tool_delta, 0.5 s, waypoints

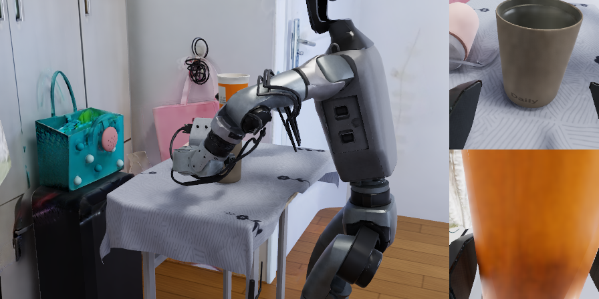R 19 231 1305, -54 -16 -82, 84 -1 -55, 71. L -17 354 1194, 34 23 91, 94 -3 -35, 80. Camera 431, 0 27 96, 100 -1 0

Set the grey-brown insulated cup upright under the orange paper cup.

R508512542496500502498 L531509468509507500501
